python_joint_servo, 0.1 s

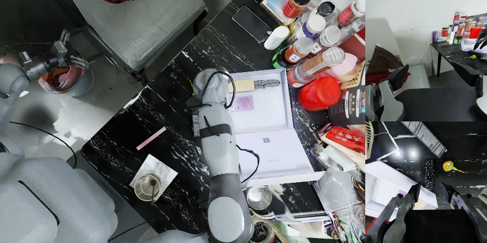R joints -135 -70 93 77 -1 32 -66, 577 -64 56, 18 0 -98, 3 100 0, 53. L joints 99 -64 -72 -133 -38 31 26, 417 349 150, 94 -22 -28, -23 -97 -1, 100. Camera 355 -130 1197, 7 7 -100, 70 -71 0
right.servo_j([-2.359, -1.222, 1.628, 1.344, -0.020, 0.558, -1.148])
right.gripper.move(0.053)
left.servo_j([1.733, -1.123, -1.257, -2.322, -0.660, 0.542, 0.453])
left.gripper.move(0.100)

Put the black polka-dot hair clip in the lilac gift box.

right.servo_j([-2.393, -1.224, 1.616, 1.344, -0.056, 0.540, -1.116])
right.gripper.move(0.054)
